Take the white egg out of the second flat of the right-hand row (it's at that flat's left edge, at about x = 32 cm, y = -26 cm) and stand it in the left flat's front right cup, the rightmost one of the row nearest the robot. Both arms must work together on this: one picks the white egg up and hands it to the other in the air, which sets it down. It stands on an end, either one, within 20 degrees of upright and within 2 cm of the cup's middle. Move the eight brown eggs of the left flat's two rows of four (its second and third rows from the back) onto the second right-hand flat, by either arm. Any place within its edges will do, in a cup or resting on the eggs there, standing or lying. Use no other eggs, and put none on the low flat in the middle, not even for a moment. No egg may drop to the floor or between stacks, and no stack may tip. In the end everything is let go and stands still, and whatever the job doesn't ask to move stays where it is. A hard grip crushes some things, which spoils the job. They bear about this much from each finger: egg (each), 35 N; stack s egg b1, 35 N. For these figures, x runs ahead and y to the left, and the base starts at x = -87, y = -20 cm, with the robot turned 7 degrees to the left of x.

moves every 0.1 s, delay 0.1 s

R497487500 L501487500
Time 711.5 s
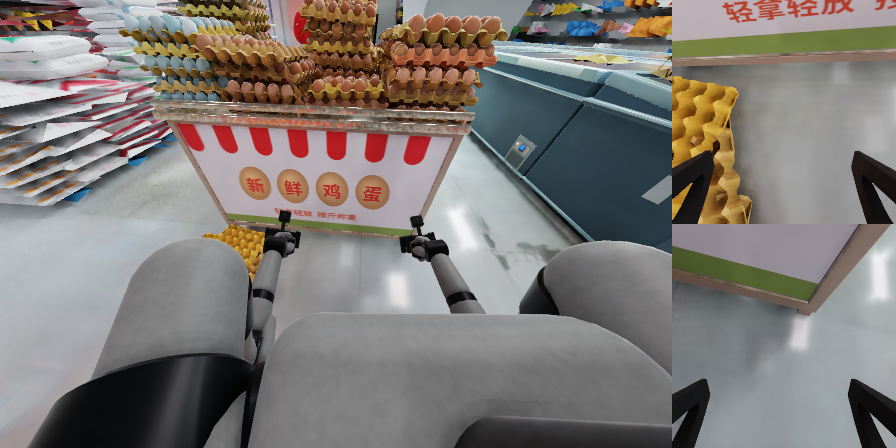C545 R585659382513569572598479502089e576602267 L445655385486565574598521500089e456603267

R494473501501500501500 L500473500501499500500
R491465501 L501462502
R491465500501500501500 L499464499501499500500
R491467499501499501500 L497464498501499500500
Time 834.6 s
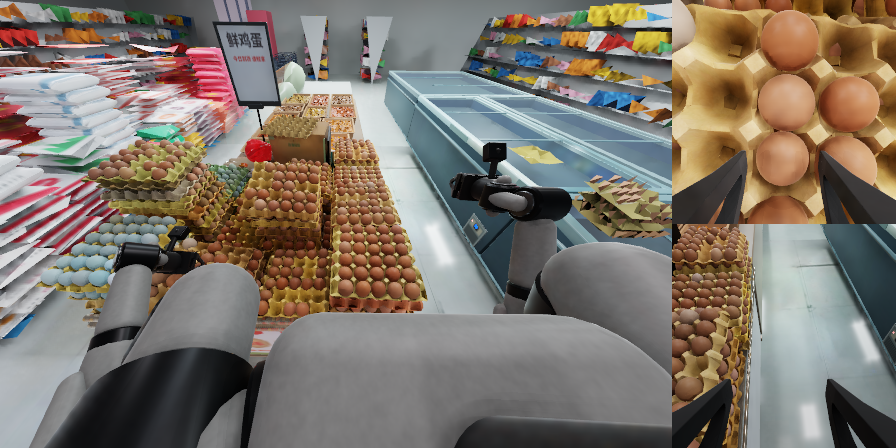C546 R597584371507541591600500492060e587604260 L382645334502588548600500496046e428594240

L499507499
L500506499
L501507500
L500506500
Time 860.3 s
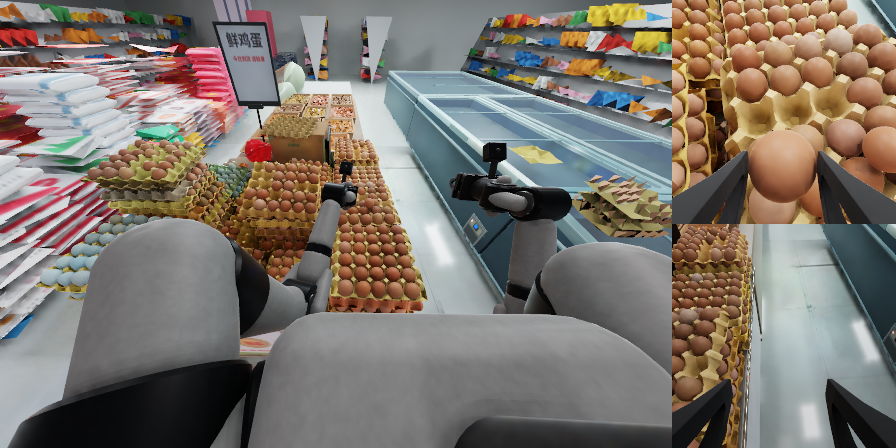C546 R597584371507541591600500492060e587604260 L512618401518557580597500478044e483598284

L504503504e513499501
L507504504
L506505503
L502502502
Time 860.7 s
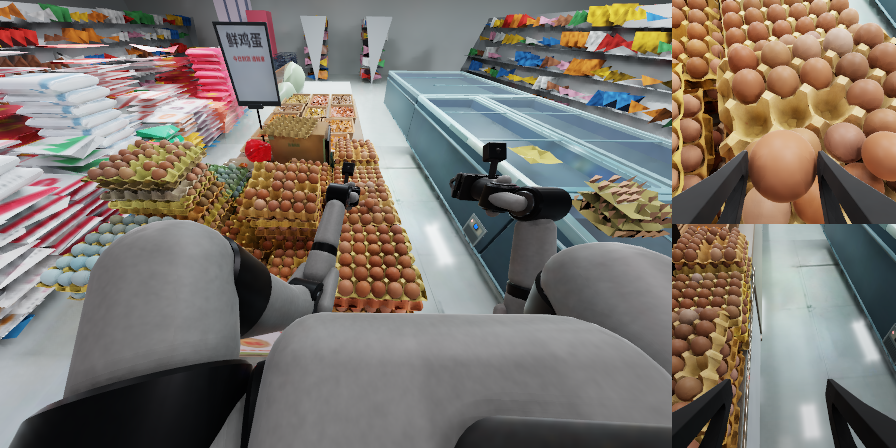C546 R597584371507541591600500492060e587604260 L514620402517558580598501479044e486598284

L500499502
L500498502
L500498502
L500499502
L500498502
hold
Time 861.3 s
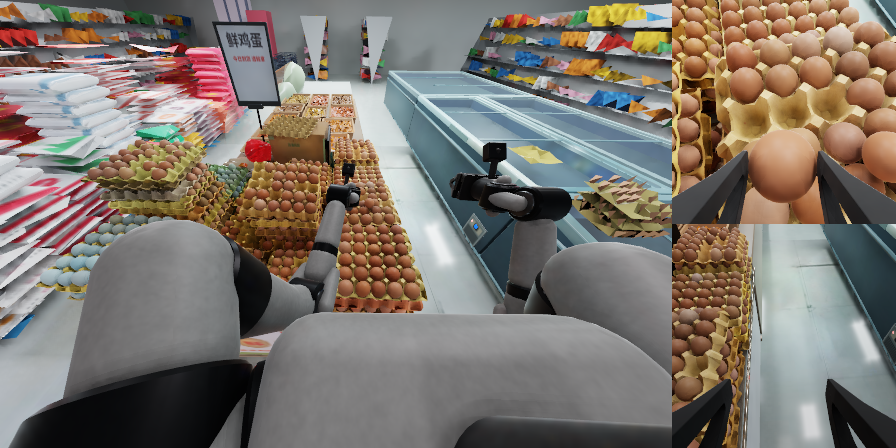C546 R597584371507541591600500492060e587604260 L514620403517557580598500479044e487598284

hold
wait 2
L499509499
L499518498
L498523497
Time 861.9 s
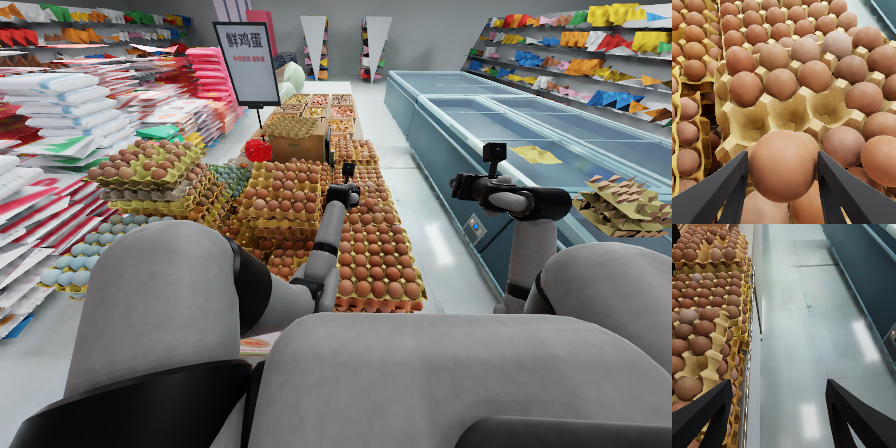C546 R597584371507541591600500492060e587604260 L514621403518556581598500479044e487598284

L499521497
L499512500
L499508500
L499504500500500500514
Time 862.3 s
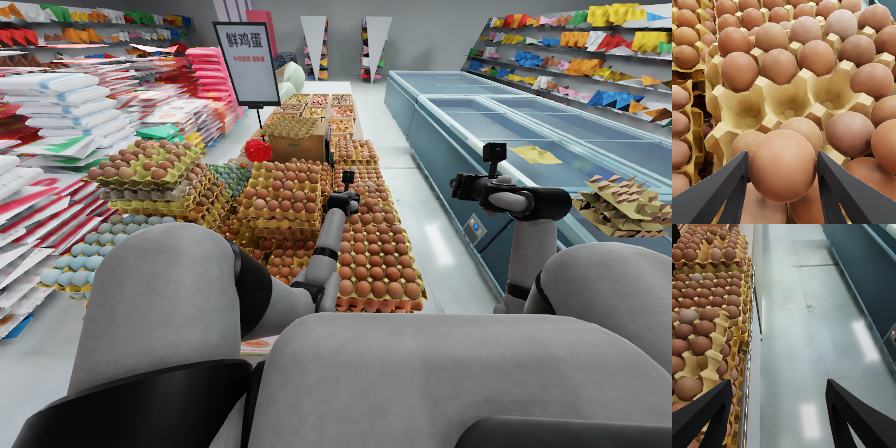C546 R597584371507541591600500492060e587604260 L514627403518557580598499479044e487599283

L499502500500500500505
L499502499
L499502499
L500502499
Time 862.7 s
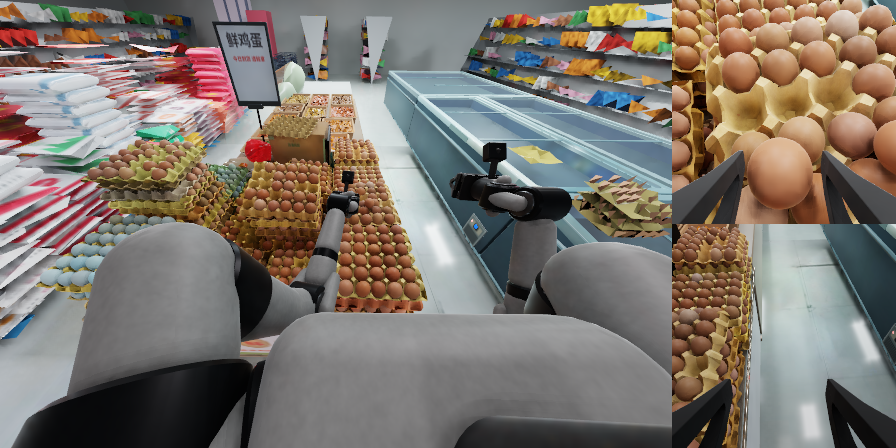C546 R597584371507541591600500492060e587604260 L514627403518556581598499479049e487599283

L500502499
hold
L500489496
L500476493
L499466492e504502497
L498466491e504501498
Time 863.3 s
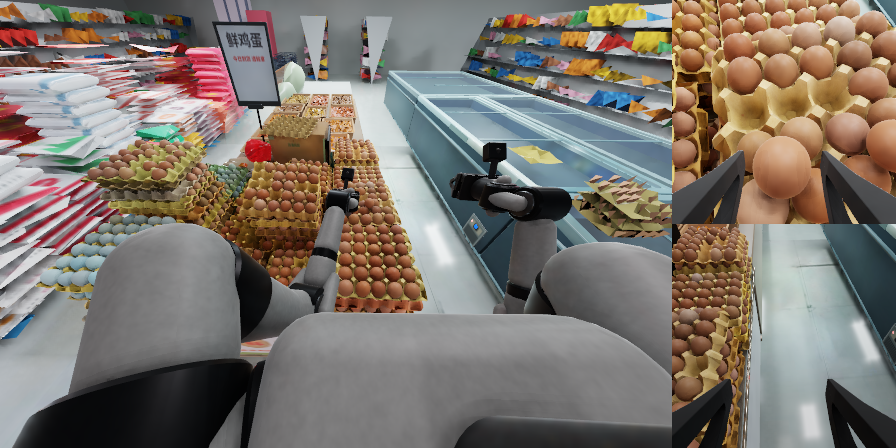C546 R597584371507541591600500492060e587604260 L513622401518557580598500479049e486599282

L492470490500501500500
L489472489
L481473490501502500500
L480473491
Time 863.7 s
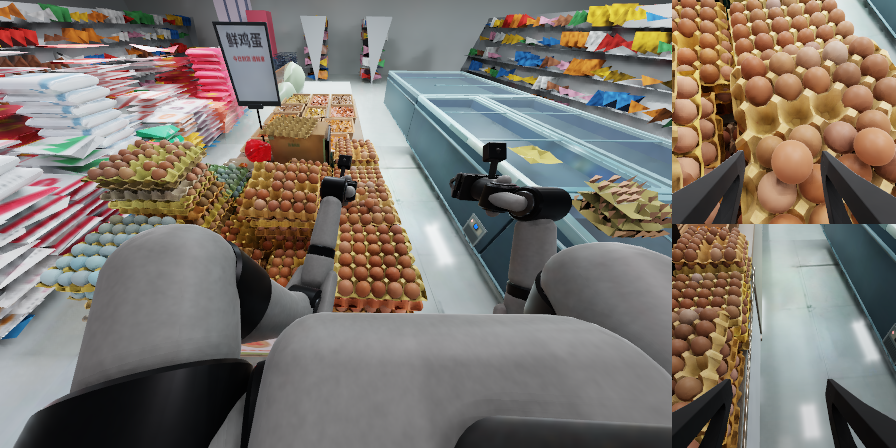C546 R597584371507541591600500492060e587604260 L509609397518556581598500478049e485600281

L476474491501501500500
L478475490501502499500
L475479490
L472482490
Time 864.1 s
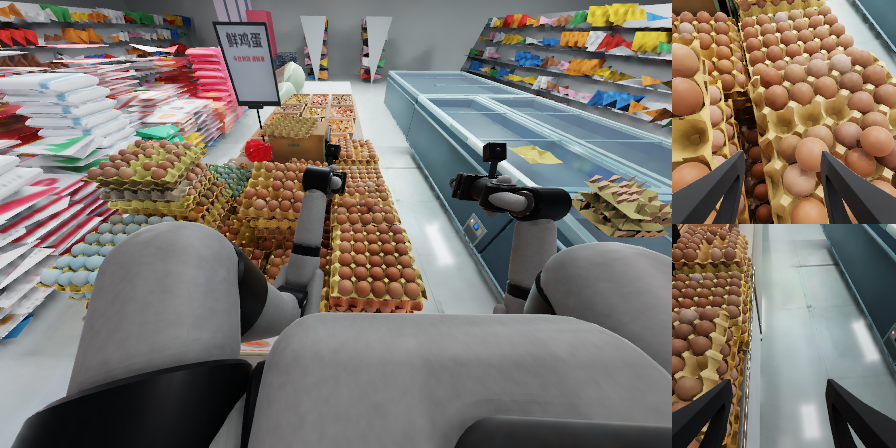C546 R597584371507541591600500492060e587604260 L500599394520554581597499476049e478601281

L471487489
L470489489
L468496489498500501500
L467499489498499501500
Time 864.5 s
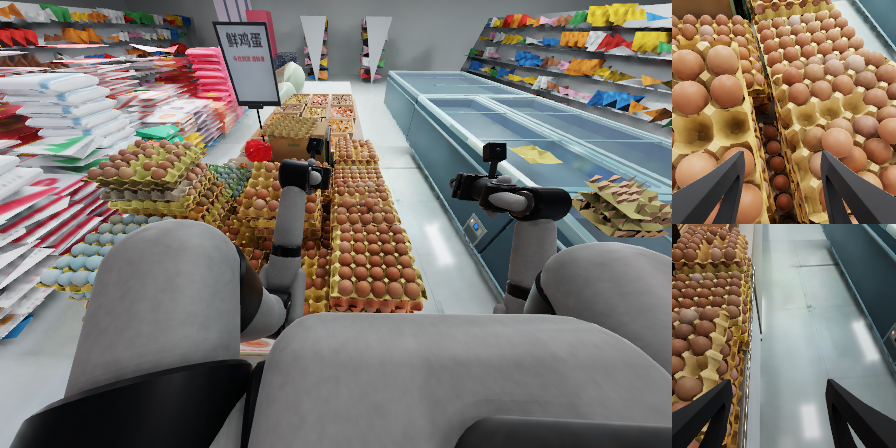C546 R597584371507541591600500492060e587604260 L487593390520554581597499476049e470601280

L468502489498499501500
L468504488497499500500
L468509487496498500500
L467507488496498500500
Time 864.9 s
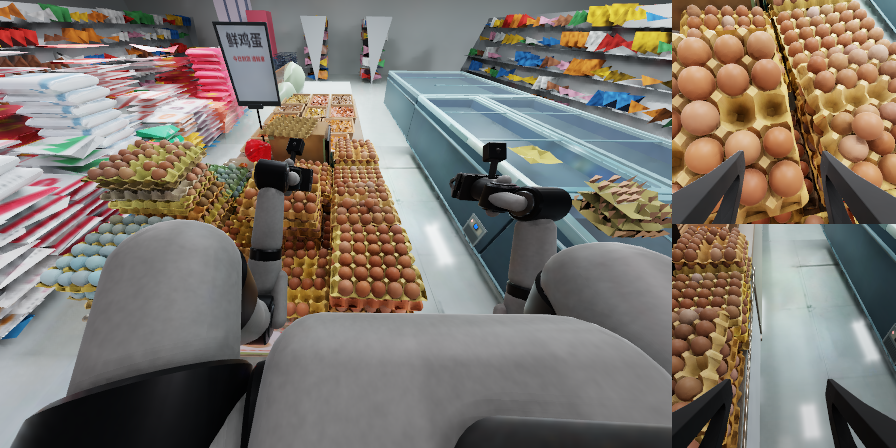C546 R597584371507541591600500492060e587604260 L473593386518556581598500479049e462601277

L469506489497499500500
L468506489497499501500
L469507488497499501500e476497489
L468507488497499500500
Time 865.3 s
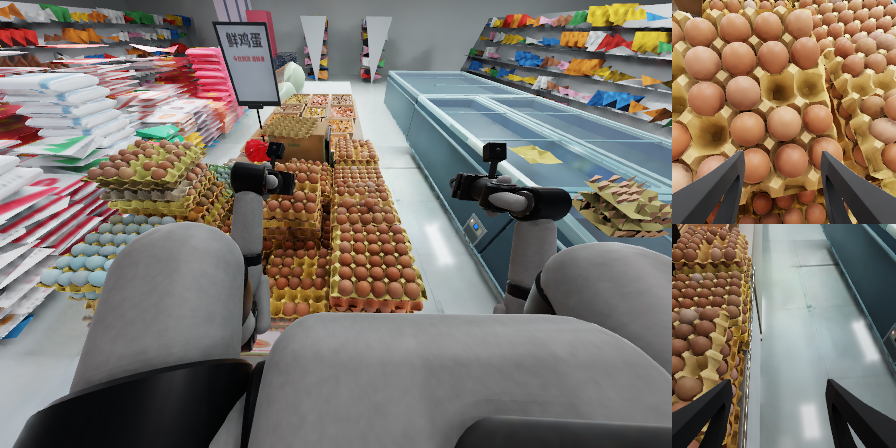C546 R597584371507541591600500492060e587604260 L459595382516559579598499481049e455601274

L465506488497498501500
L467507489496498501500
L470508488496499500500
L469509487496498500500
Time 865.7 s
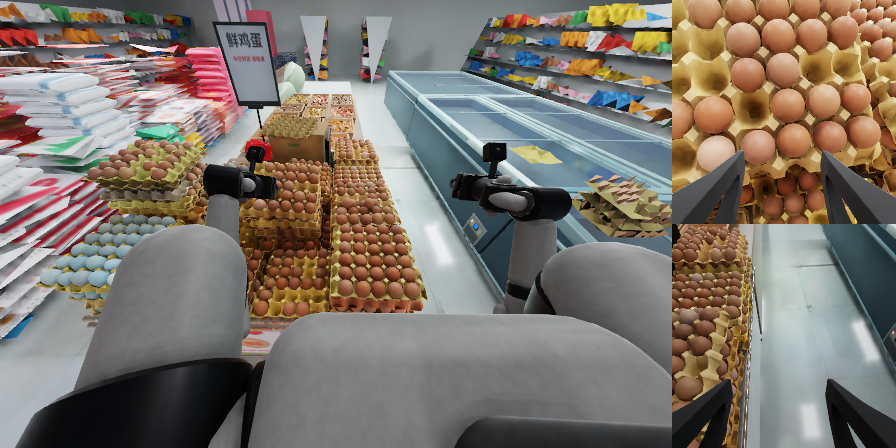C546 R597584371507541591600500492060e587604260 L445597378513562578599500484049e446599269

L468513485496498500500
L471513485496499500500
L471514483495499500500e480494483
L473514483495499500500e481493483
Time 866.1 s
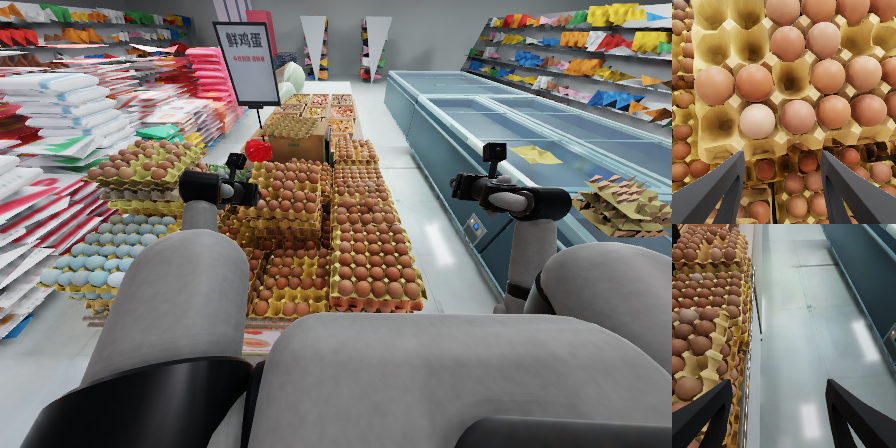C546 R597584371507541591600500492060e587604260 L432601372511566574599499486049e440598264

L471516482495498501500
L472517481495498501500
L477519480494499500500
L478519479494499500500
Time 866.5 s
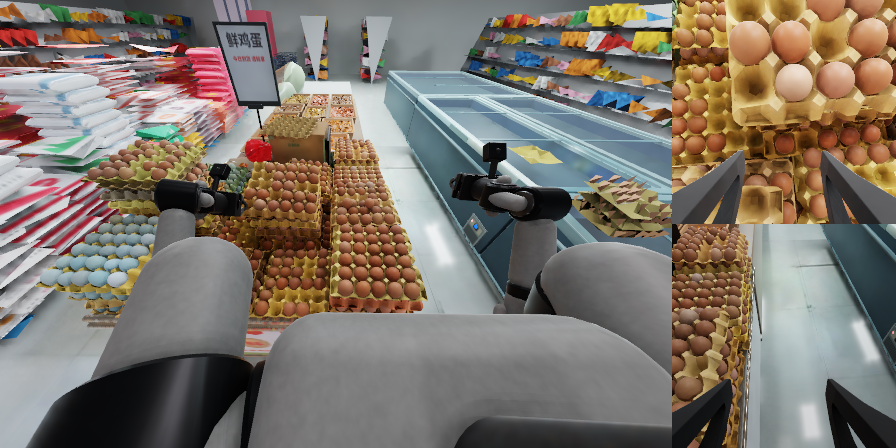C546 R597584371507541591600500492060e587604260 L421606365508571570599500489049e434596257

L479520478494499500500
L480522477494498500500
L482523477494499500500
L483523476494499500500e491495480
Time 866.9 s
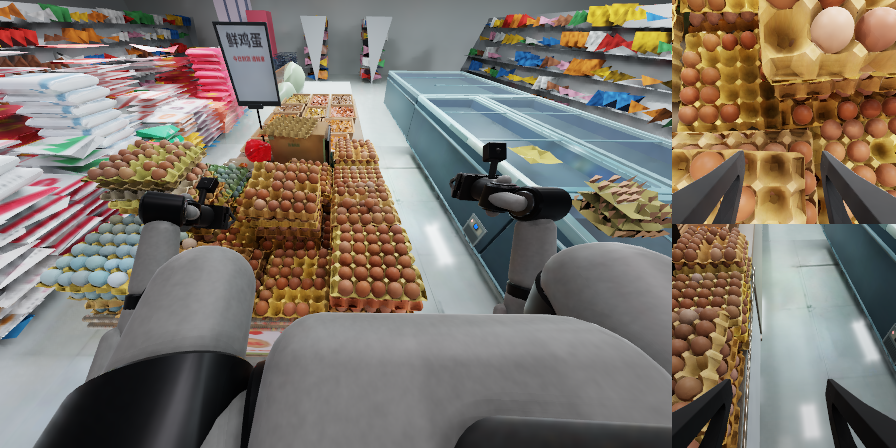C546 R597584371507541591600500492060e587604260 L412614356505576565600500492049e431595251

L484523476494499500500
L482524476493498501500
L483524475493498501500
L483523475494499500500
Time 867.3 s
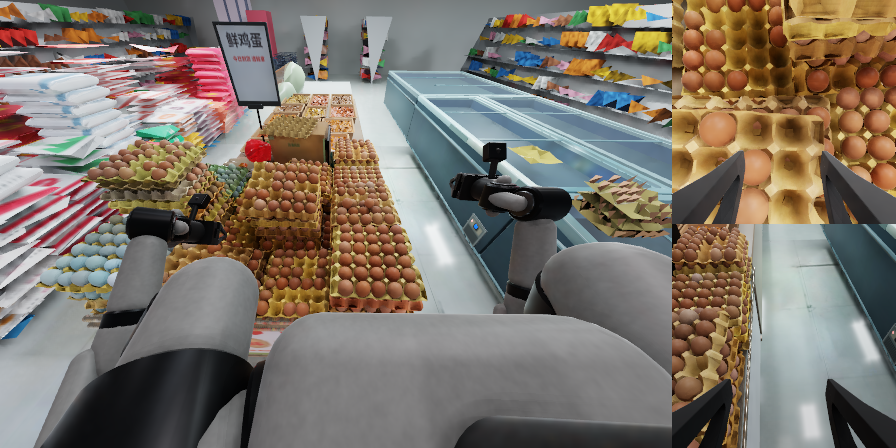C546 R597584371507541591600500492060e587604260 L405622347504581558600500494049e428594243

L484523476494499500500
L483524475493498500500
L490515485496499500500
L491515489497499501500
